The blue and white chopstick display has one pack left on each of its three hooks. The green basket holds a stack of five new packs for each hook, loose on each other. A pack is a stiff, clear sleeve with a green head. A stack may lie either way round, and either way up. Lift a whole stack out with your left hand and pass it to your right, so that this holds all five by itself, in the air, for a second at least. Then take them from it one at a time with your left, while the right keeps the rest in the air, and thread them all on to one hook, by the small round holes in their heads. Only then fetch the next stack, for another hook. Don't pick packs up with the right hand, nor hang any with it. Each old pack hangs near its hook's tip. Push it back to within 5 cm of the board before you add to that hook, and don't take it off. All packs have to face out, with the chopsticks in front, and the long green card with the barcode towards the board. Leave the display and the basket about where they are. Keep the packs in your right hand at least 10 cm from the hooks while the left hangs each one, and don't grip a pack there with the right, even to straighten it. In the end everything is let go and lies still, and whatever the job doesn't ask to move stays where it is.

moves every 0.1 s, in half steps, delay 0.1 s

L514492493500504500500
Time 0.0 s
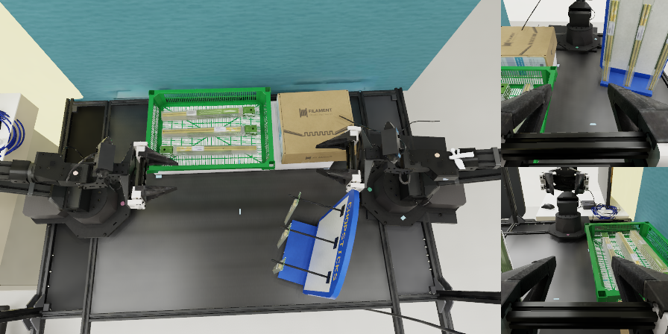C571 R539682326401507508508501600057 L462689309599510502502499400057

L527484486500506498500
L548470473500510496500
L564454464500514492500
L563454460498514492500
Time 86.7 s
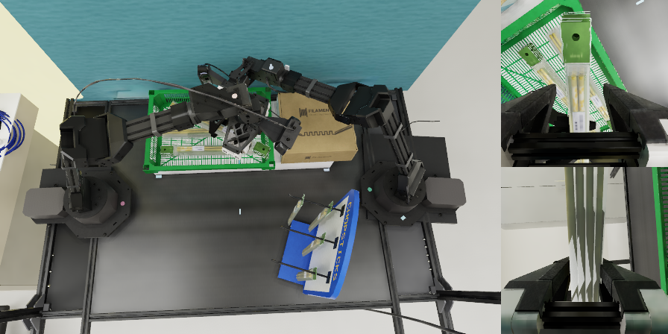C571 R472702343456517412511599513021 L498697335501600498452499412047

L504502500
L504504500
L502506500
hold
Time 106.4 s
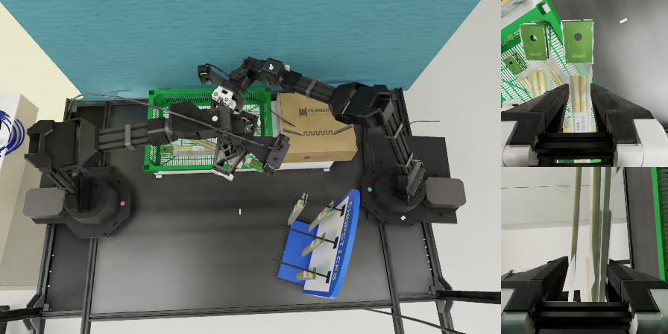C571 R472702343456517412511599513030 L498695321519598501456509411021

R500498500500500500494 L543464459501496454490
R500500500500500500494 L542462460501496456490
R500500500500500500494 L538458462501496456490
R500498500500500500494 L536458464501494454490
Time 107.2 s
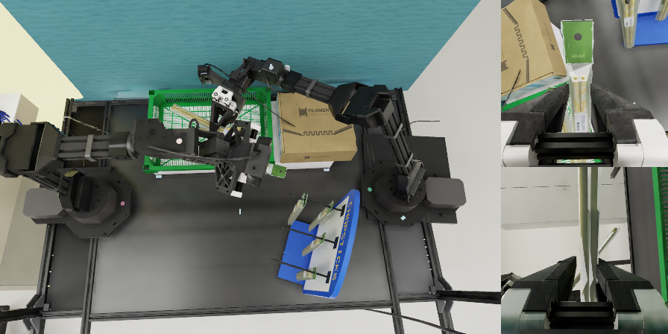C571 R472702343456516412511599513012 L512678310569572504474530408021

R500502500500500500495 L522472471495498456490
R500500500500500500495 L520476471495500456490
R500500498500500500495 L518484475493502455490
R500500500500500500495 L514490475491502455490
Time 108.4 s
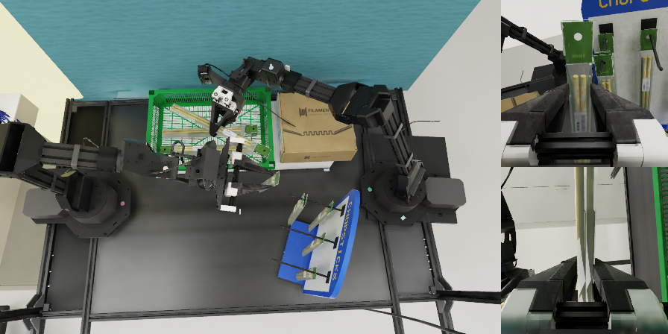C571 R472702343456516412511599513009 L516673300599508485484518403021

L495578488471526488490
L499562490478518495490
L511552491488510501490
L519544487494506504490
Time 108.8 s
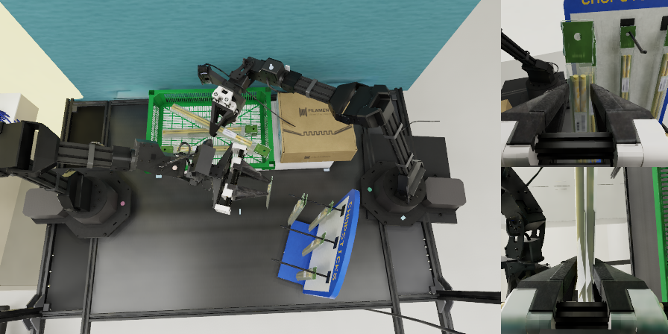C571 R472702343456516412511599513009 L515679298596498474474508404021

L523540483494504504490
L523532485494504504490
L523524485
L521520485
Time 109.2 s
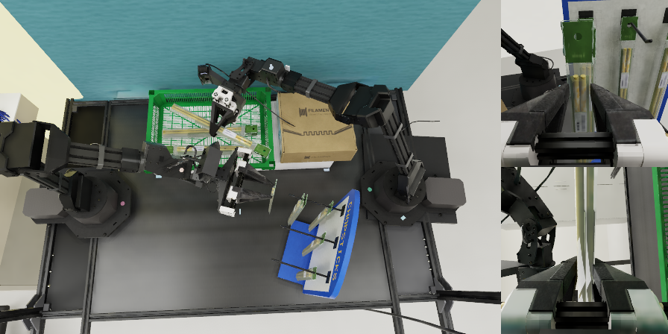C571 R472702343456516412511599513009 L518683297596499473473505404021

L519520483
L519522483498504500490
L517518483
L513514489
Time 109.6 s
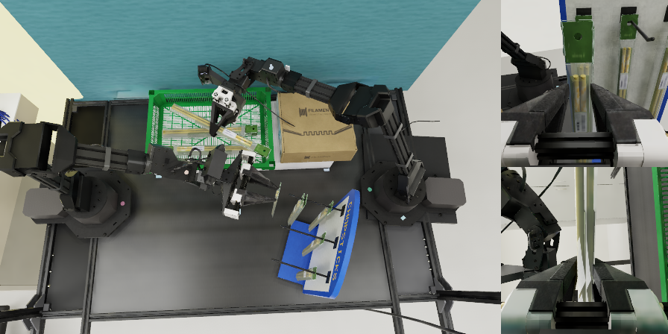C571 R472702343456516412511599513009 L520685296596498472472503404021

L509512491
L507514490
L506512492
L506512492
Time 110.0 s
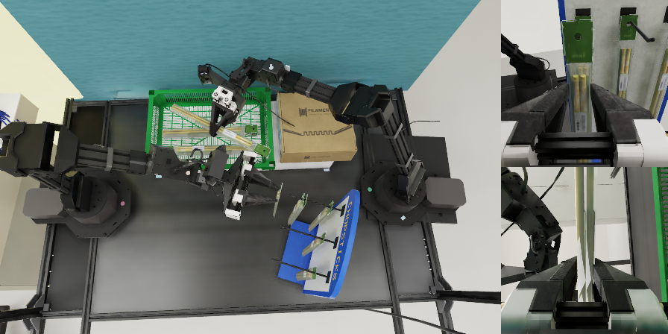C571 R472702343456516412511599513009 L520685296596498472472503404021

L504508492
L502504496
L502502498
hold
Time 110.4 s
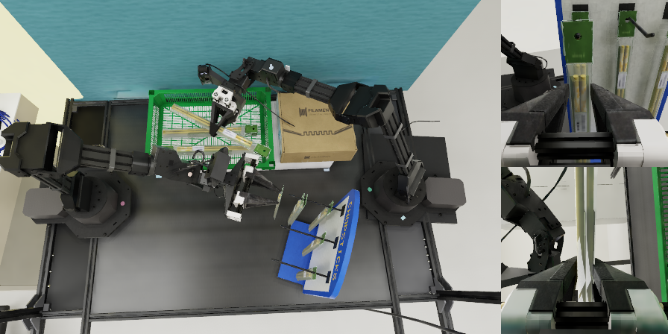C571 R472702343456516412511599513009 L521686295596498471471503404021

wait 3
L506500498
L512502499
L510502499
L510506497
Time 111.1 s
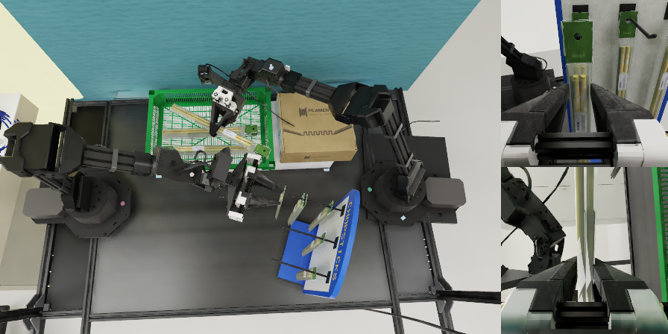C571 R472702343456516412511599513009 L522686295596498471471503404021

L512504497
L512506497
L512504495
L514508497
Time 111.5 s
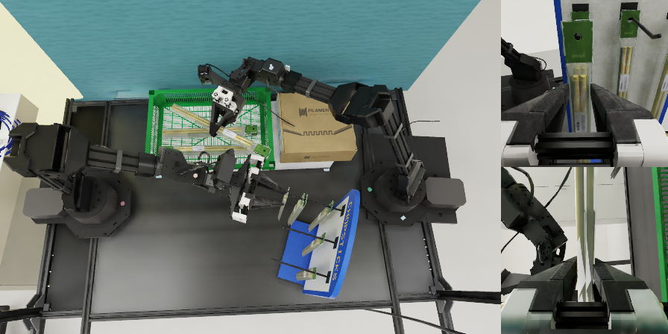C571 R472702343456516412511599513009 L524687294596498471471503404021

L512504499
L508502498
hold
hold
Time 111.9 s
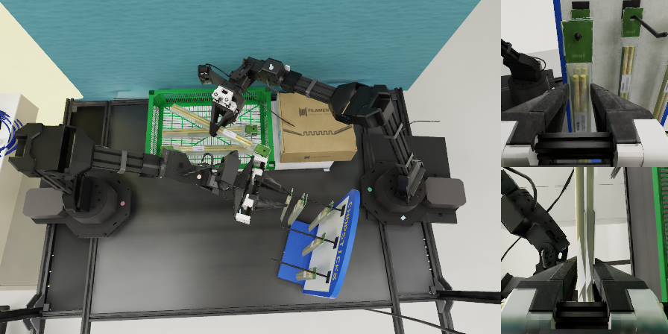C571 R472702343456516412511599513009 L526688294596498471471503404021

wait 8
L506504498
L512506495
L519508491
L525504489
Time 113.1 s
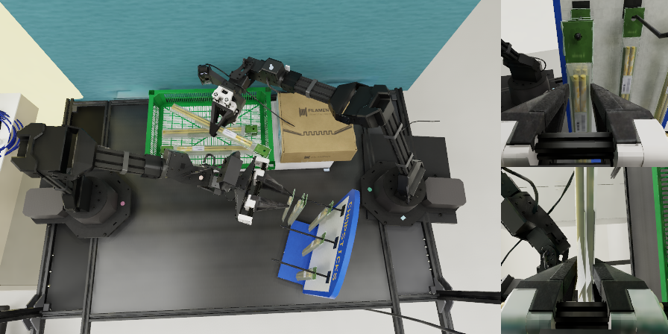C571 R472702343456516412511599513009 L528688293596498471471503404021

L527502492
L527502492
L516502495500500500514
L506502498500500500512
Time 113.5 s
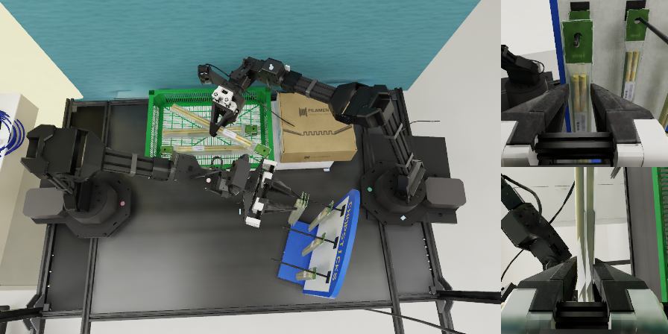C571 R472702343456516412511599513009 L532688292596498471471503404022

L502502500500500500510
hold
hold
hold
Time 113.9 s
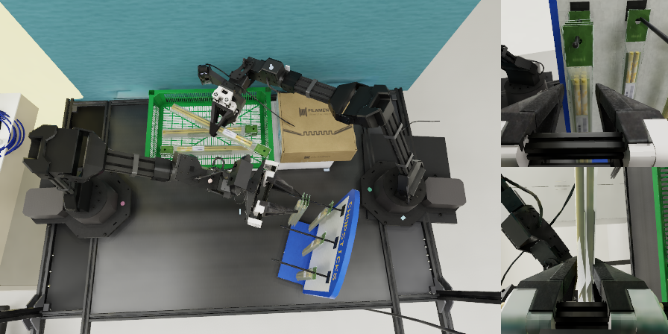C571 R472702343456516412511599513009 L532689292596498471471503404032

L482498505500500500516
L463498512500500500516
L457500511507494510510
L463502512515486519500
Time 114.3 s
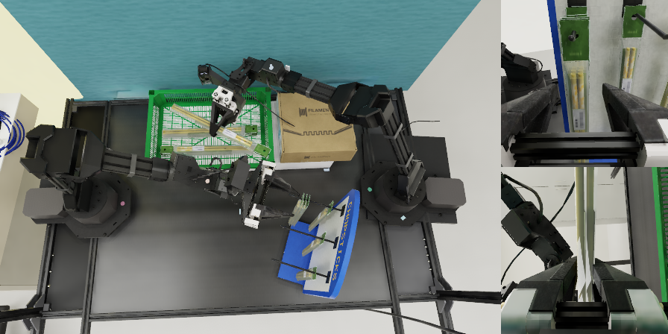C571 R472702343456516412511599513009 L529689292596500471471504404047

L473508508520482527500
L480512503520482533500
L482514503520484537500
L483504509520484535500
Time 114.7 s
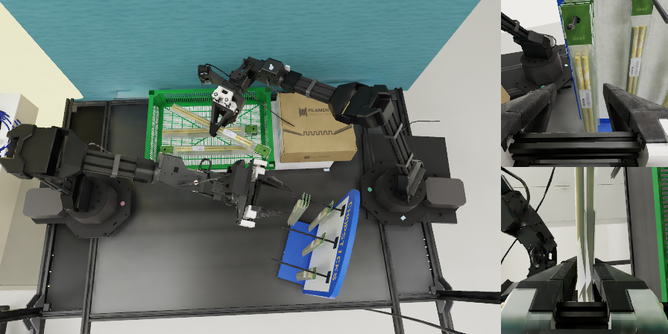C571 R472702343456516412511599513009 L526693294596522483480512403047

L483496515518488535500
L481492519516488537500
L477492521514492539500
L472492524512494541500
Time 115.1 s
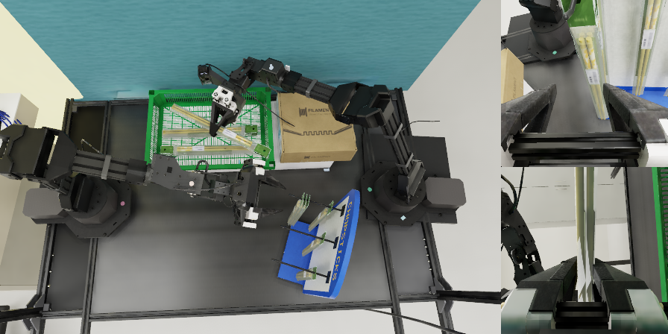C571 R472702343456516412511599513009 L523695297589546494483520403047

L472488530510496541500
L474486534508498541500
L473484546508500541500
L476484559508502541500
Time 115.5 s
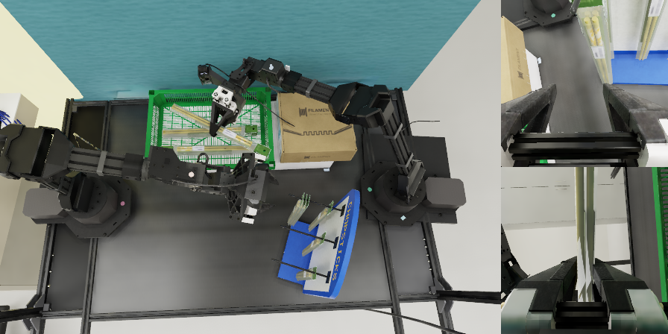C571 R472702343456516412511599513009 L518694301574567497477521405047

L478490567507502543500
L478494569507504545500
L476496571507506545500
L475494575507506545500
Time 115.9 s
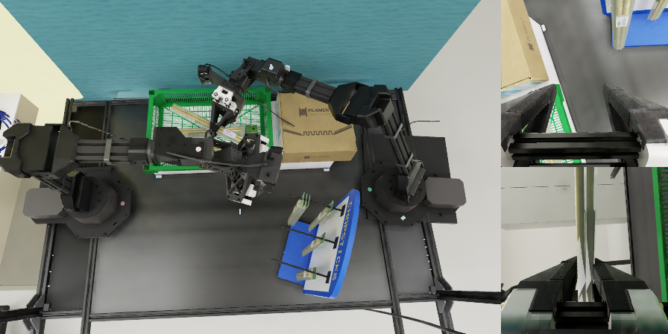C571 R472702343456516412511599513009 L513693311554584498468519407047

L471494578505506544500
L469496578505508544500
L463496576505508544500
L460500572503506544500
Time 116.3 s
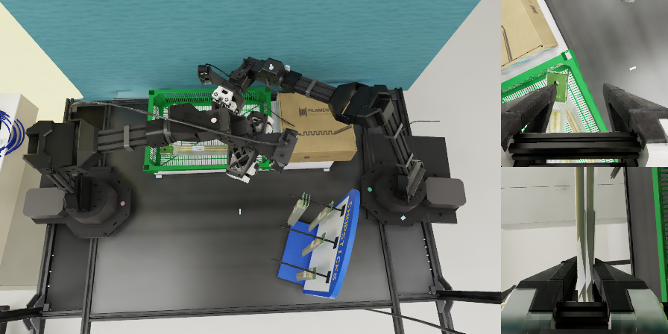C571 R472702343456516412511599513009 L507692323530595499458512410047

L458502564501506542500
L461504554502504538500
L465504544500502530500
L476512527501502518500
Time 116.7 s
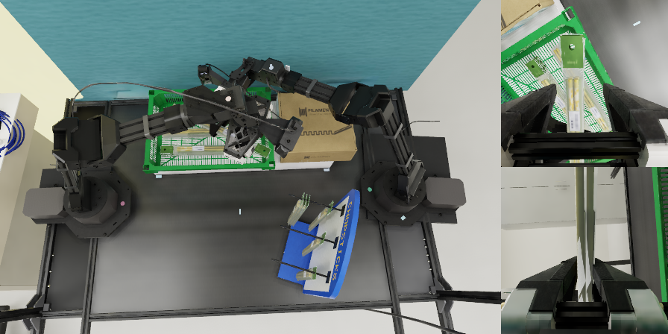C571 R472702343456516412511599513009 L501693332508600498452502412047

L485516517501500510500
L491520513
L489526511500500506500
L489526511500498506500
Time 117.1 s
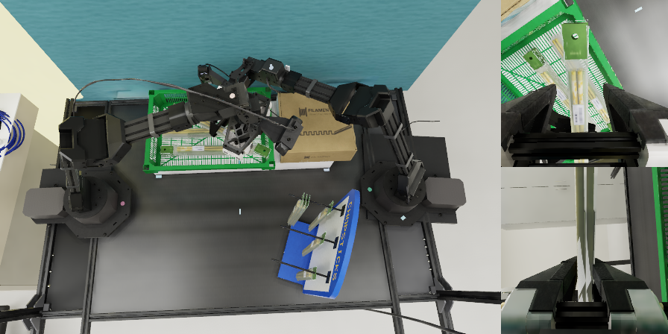C571 R472702343456516412511599513009 L500695333505600498451501413047

L487522511500498506500
L487522509500498506500
L489522509500498506500
L489516509500498506492
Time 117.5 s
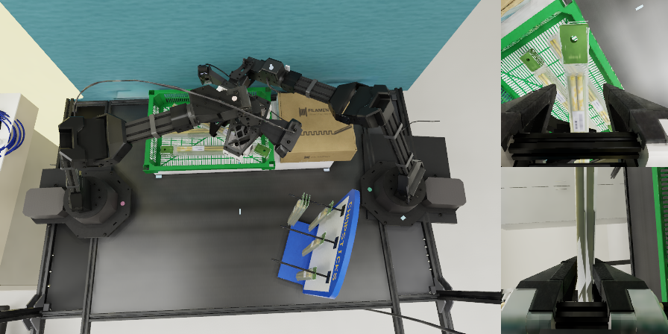C571 R472702343456516412511599513009 L500698334503600498451500413047

L489510509502498504492
L489508509500498504494
L491506509
L490504507
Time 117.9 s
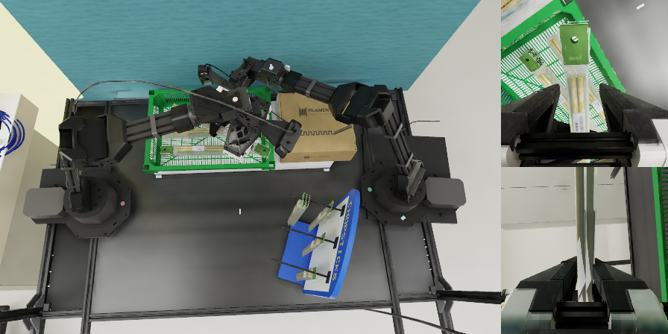C571 R472702343456516412511599513009 L499698334503600498451500413040

L492504508
L492504508
L496502504
L496500502
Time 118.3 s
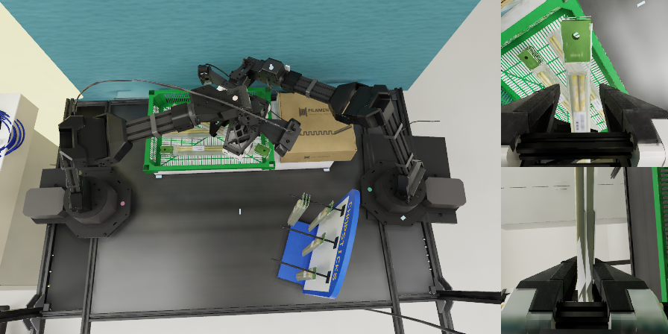C571 R472702343456516412511599513009 L498699335501600498451499413040

hold
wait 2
L500496500
L500494500502498498509
L500494500502494498509
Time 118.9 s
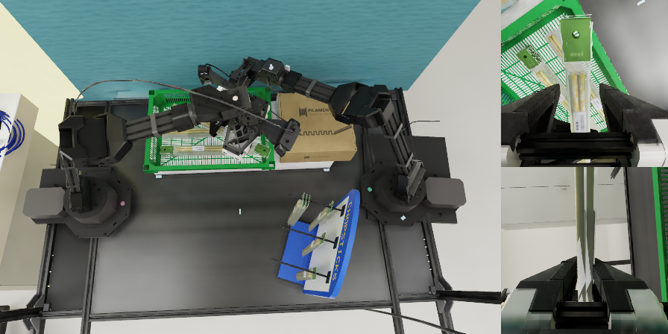C571 R472702343456516412511599513009 L498699335501600498452499413042

L500494498500496500506
L502496496
L502494498
L504494498
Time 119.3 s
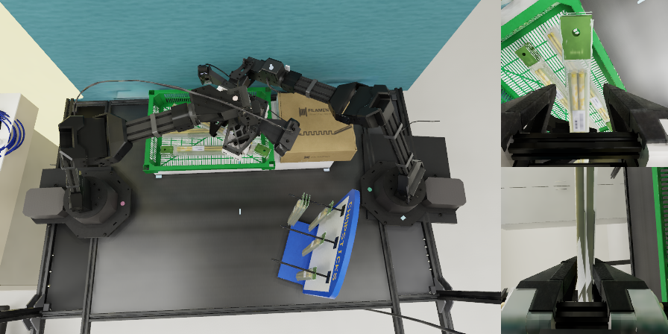C571 R472702343456516412511599513009 L498699335500600498453498412047

L504496498
L504494498
L504496498
L504498498
hold
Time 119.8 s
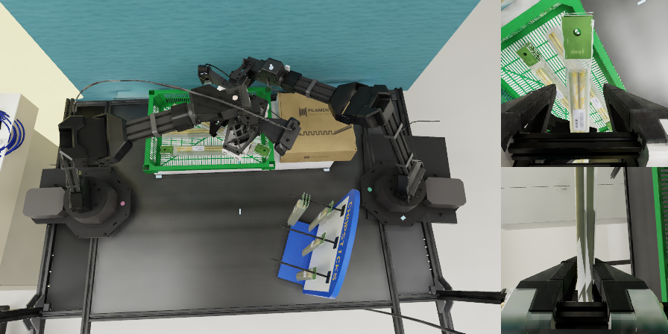C571 R472702343456516412511599513009 L498699335501600498453499412047

hold
hold
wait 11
L500500500500500498460
L500500500500500500460
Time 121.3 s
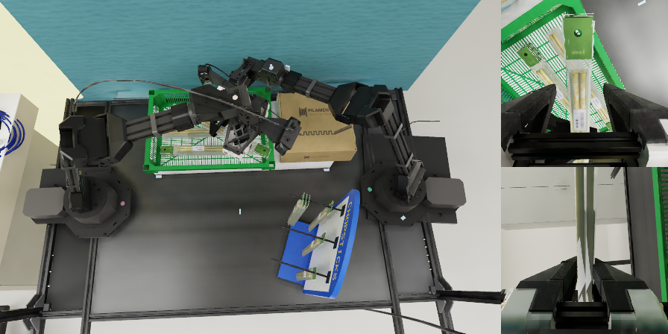C571 R472702343456516412511599513009 L498699335501600498453499412035

L498500500500500500465
L498500500500500500480
L498500500500500500480
L498500500500500500480
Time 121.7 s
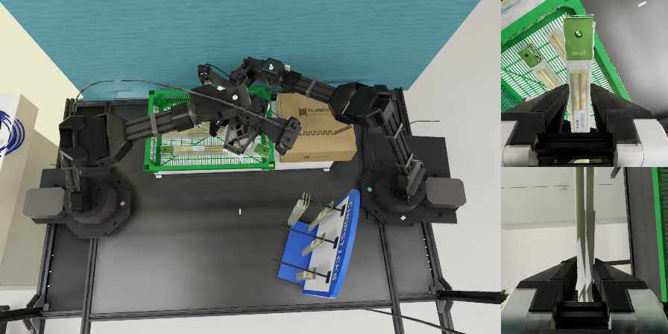C571 R472702343456516412511599513009 L499699335501600498453499412021

R500498500500500500521
R500498500500500500521
R498500498500500500514
hold
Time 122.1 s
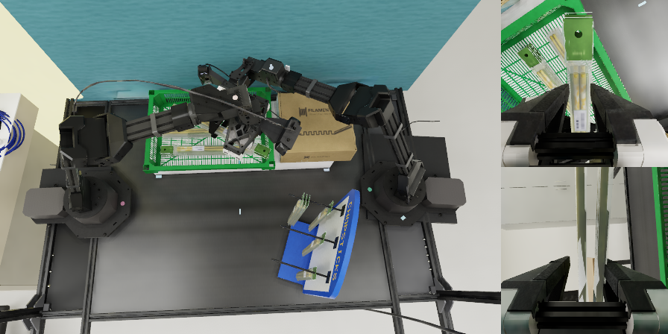C571 R472702343456516412511599513029 L498699335501600498453499412021

hold
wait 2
L489498483
L480500465
L472500440500500498490
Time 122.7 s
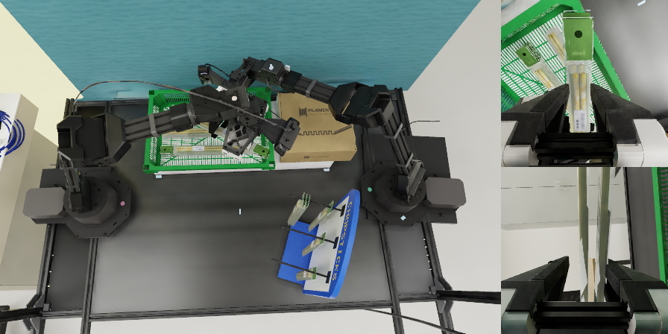C571 R471702343456516412511599513030 L497699334501600498454499411021

L471500422502500494490
L481500443
R500500500500500500495 L504494462505494484490
R500498502500500500495 L524490475506484472490
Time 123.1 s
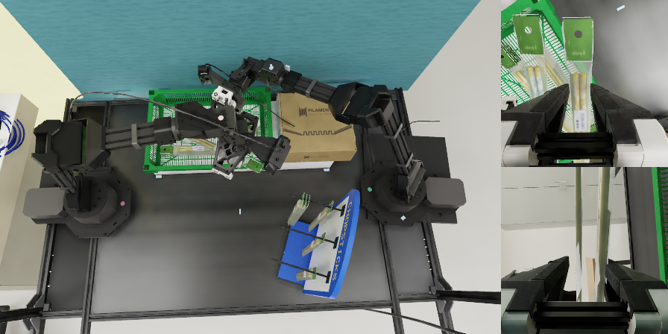C571 R471702343455516412511599513028 L494699323506600500456502410021

R500500500500500500494 L534482474506482462490
R500500500500500500494 L538474466505484458490
R500498500500500500494 L536470460503488458490
R500498502500500500494 L534466460503488458490
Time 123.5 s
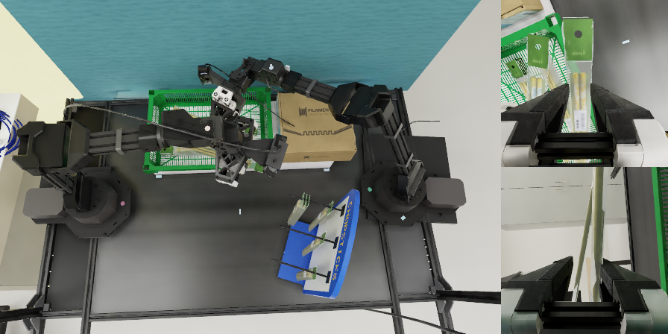C571 R471702343455516412511599513019 L500695318529595504469514406021

R502500502500500500494 L530466462501488458490
R500500500500500500494 L529464458499490456490
R500502498500498500495 L526468460499492456490
R500500500500500500495 L525468459497494456490
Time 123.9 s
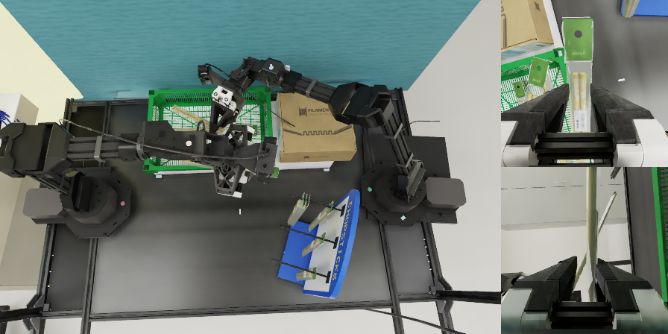C571 R471702343456516412511599513011 L506688312553584507481520404021

R500502502502500500495 L522474465497496456490
R500502498500500500495 L522480469497498456490
R500502500500500500495 L524486475495500456490
L525490479495500456490
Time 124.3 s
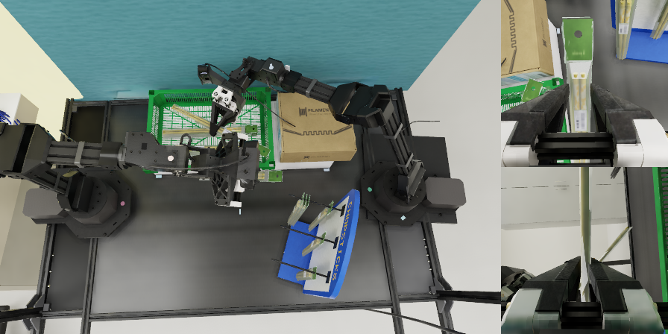C571 R472701343456516412511599513003 L510683306574567506490520403021

L527496484495504456490
L527500488495506456490
R500502500500500500507 L525502487493510457490
L523508491493512457490
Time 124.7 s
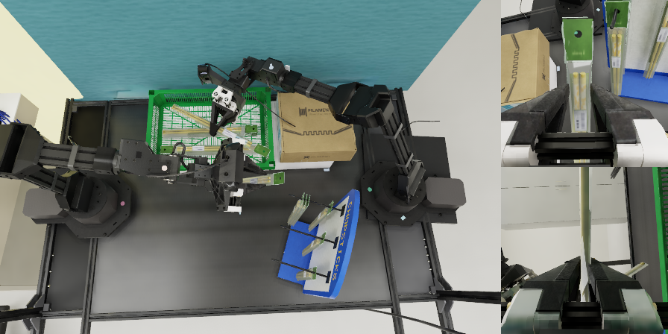C571 R471701343456516412511599513002 L514681303589545501492518402021

L518510495488514459490
L514514497488516461490
L508518492484520465490
L505528490486526467490
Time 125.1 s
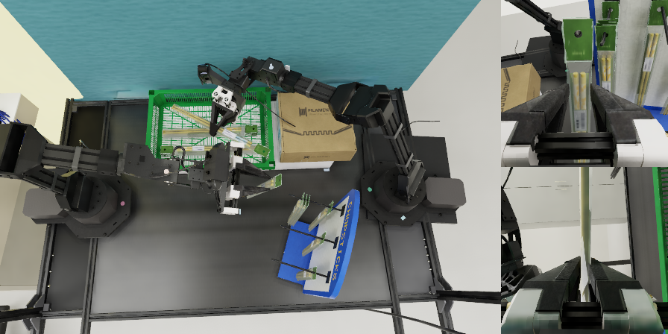C571 R471701343456516412511599513003 L515679301598519491489511401021

L501534486488528471490
L497538486483528475490
L509536485487520485490
L521534487492510494490
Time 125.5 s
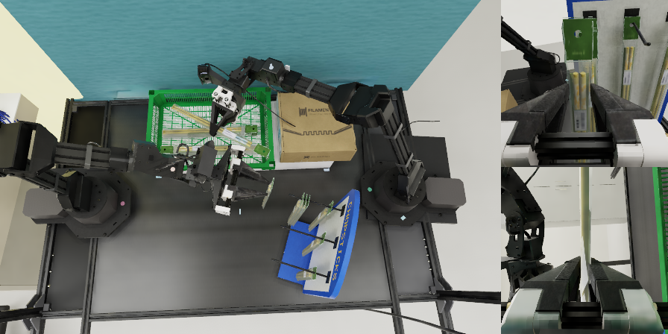C571 R471701343456516412511599513003 L514681298597500474474506404021

L525534489496504500490
L525528489
L525520489498502500490
L525518487500504498490
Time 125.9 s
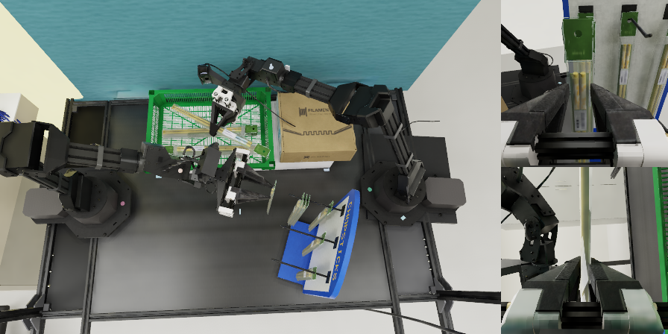C571 R471701343456516412511599513003 L517685297596500473473503404021

L525514487
L525516487500504498490
L521512489
L514510493
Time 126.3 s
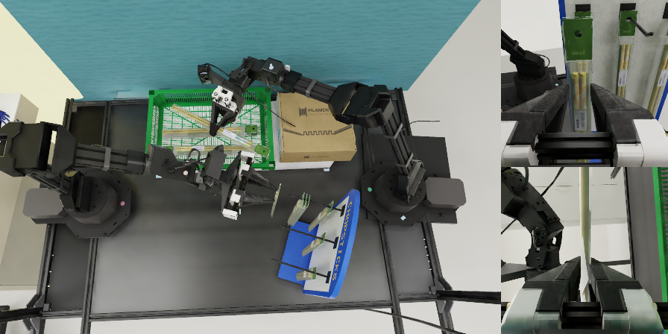C571 R471701343456516412511599513003 L519686296596498472472503404021

L512510495
L510508495
L512508497
L510510495
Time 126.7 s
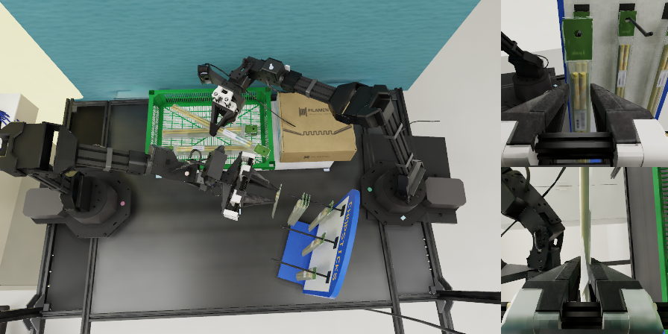C571 R471701343456516412511599513003 L519686296596498472472503404021

L508506496
L504502498
hold
hold
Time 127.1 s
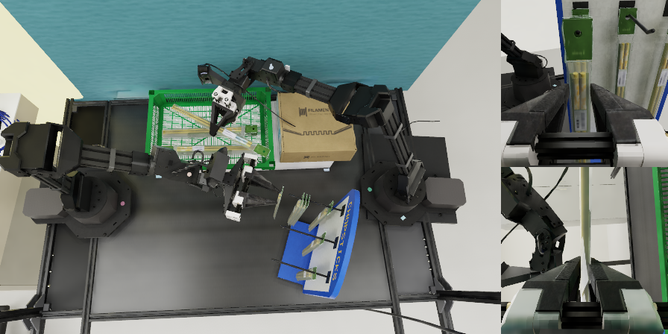C571 R472702343456516412511599513003 L520687295596498471471503404021

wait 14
L506500498
L512500499
L512500497
L514502495
L514506495
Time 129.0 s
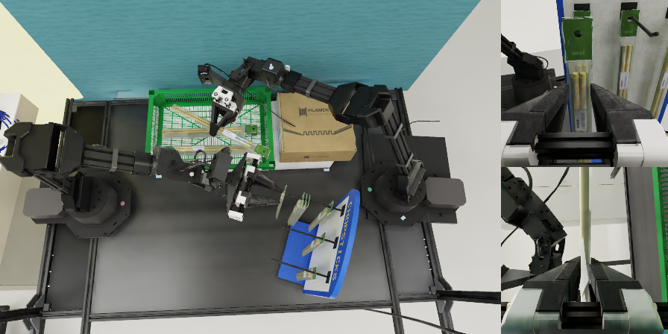C571 R472702343456516412511599513003 L522686295596498471471504404021

L514508495
L514508495
L514506495
L512506495
